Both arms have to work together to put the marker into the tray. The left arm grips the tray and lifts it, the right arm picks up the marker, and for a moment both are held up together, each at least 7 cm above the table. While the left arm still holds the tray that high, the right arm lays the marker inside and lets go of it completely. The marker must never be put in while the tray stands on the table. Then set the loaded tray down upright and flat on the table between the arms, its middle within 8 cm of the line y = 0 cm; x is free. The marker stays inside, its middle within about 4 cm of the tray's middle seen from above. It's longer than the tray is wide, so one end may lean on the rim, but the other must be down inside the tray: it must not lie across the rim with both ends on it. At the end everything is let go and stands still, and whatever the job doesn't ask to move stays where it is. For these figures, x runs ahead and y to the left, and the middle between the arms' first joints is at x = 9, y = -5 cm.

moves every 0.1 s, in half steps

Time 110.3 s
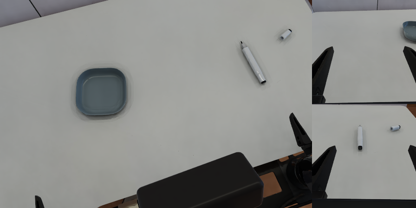C572 R585640289470508595595499530098 L427638238471502596596502529097

R497492509494500498500 L501492517493504496500
R494484519488500498500 L502482532487510489500
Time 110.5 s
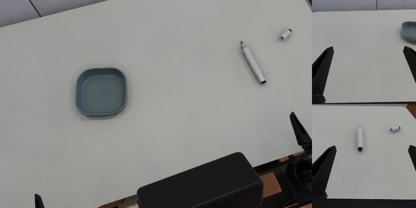C572 R584638290470508595595499530098 L427637240473505596596501527097

R485480539475500494500 L504482569471518480500
R479482556465498490500 L507476599463524473500
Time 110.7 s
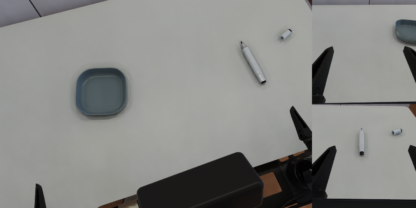C572 R583635293470513594595499531098 L427635247480516597598495521097

R474498582454502487500 L507496625454522468489
R463512597446498484500 L517512637453526470489
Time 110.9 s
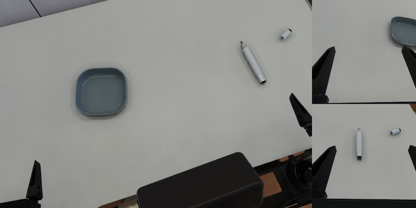C572 R581633299471523593595499530098 L428634259490532594598487515090

R450532610442494483500 L531530639455528470481
R446546623439496482500 L531536639457524471486
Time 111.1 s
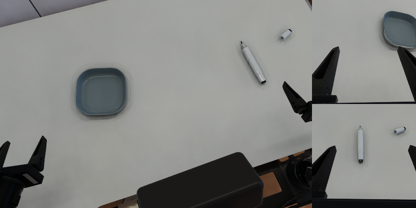C572 R578633306471535589595499531098 L431637273502546589597478510078

R446564623439498482494 L541540634458522473481
R445576621439498482494 L545544629458520473487
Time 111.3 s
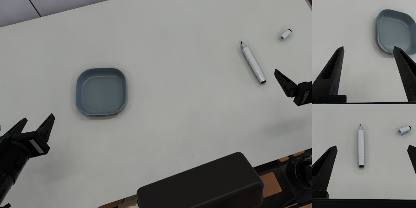C572 R575634314472546584595500531094 L434641285512557581595470507066

R450580605444498483494 L547538613465518478481
R457582591451498483500 L541532598470512483486
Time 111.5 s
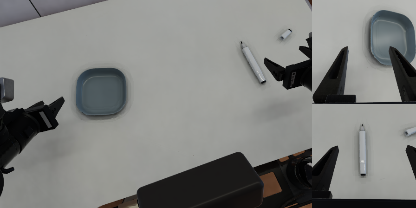C572 R571638323474557578595500532090 L438645296520566573593464507054

R468570563462498487500 L532522568479510489489
R479556537473500491500 L526512549488508492495
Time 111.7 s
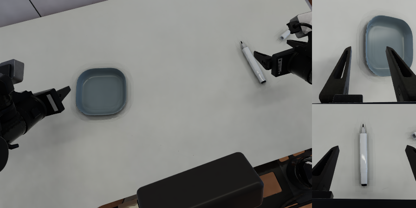C572 R568644329476566571595500532090 L441647302524569568592461507048

R491534514487500496500 L515506524493504496500
R494516504494500498500 L509500510
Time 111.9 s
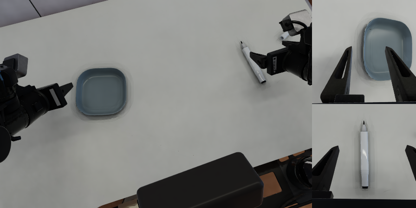C572 R568646330476569569595500532090 L442647304525570566591460507047

R498508499 L506498502
L506498500
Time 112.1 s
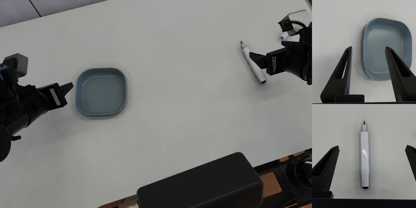C572 R567646330476569569595500533090 L442647304526571566591460507047

L504498499
L504498499
hold
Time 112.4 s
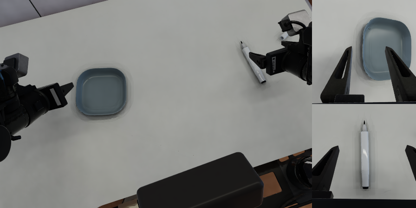C572 R567646330476569569595500532090 L442647304526570566591460507047

hold
hold
hold
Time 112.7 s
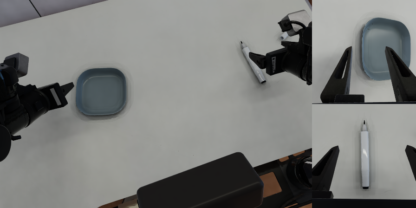C572 R567646330476569569595500532090 L442647304526570566591460507047

R496518499500498500476 L503516505500502500489
R493536496500498500476 L505532510500502500489
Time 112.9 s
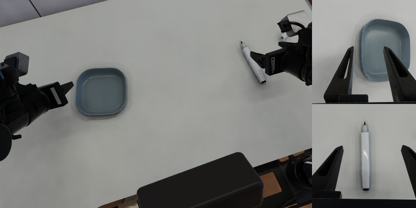C572 R567648330476568569595500533073 L442648305527570567591460506039

R490562492496498499465 L511554510500502500484
R490576492496496499476 L516568508498502499489
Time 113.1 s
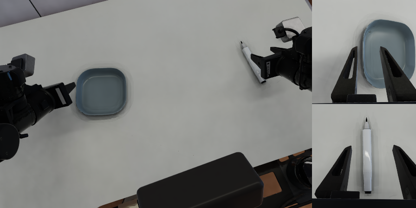C572 R566653330475567570594500533050 L444653307527569567591459504029

R492576491494496498479 L518566502497500501490
R497572491493498496490 L517556499497500501495
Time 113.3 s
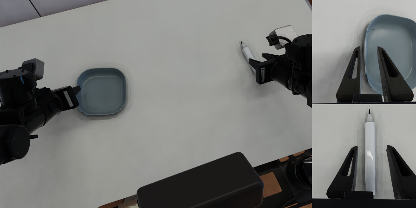C572 R565659329475567570594500534038 L446659307528569566591459504024

R497552495495500496495 L513536498
R499540496 L507526498
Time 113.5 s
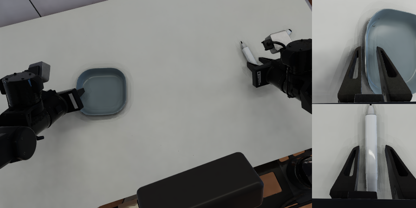C572 R565663329475568569594500534035 L447662307528570566591459504023

R499522497496498499492 L503512499500498500492
R501512498498500499492 L499508497498498499492
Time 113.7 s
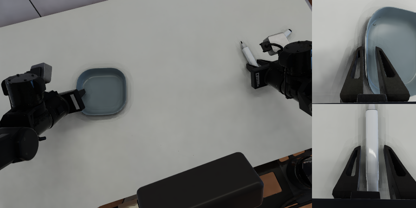C572 R565665329476569568594500534030 L447663307528570566591459504017

hold
hold
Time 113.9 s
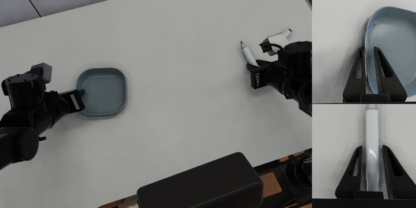C572 R565665329476569568594500534028 L447663307528570566591459504015

hold
hold
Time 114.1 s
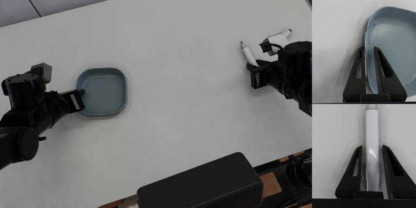C572 R565665329476569568594500534028 L447663307528570566591459504015

R501500498500500500473 L498502499499498502485
R501502498498500499473 L498502499499500502485
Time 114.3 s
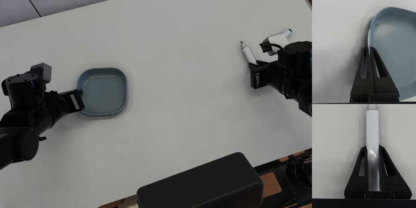C572 R565665329476569569594500534015 L447663307527570566591460505004

R501502498498500499486
R501502498500500500486
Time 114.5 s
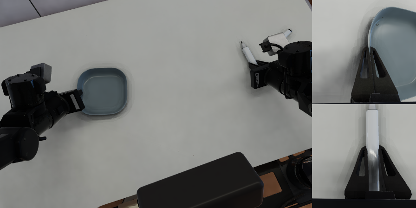C572 R565665329476569568594500534015 L447663307527570566591460505003

R501500498500500500486
hold
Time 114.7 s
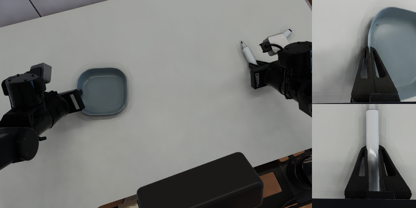C572 R565665329475569569594500534015 L447663307527570566591460505003

hold
hold
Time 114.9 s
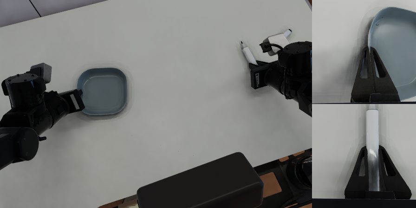C572 R565665329476569568594500534015 L447663307527570566591460505003

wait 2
R499482497 L502484501
R497462497 L502470501
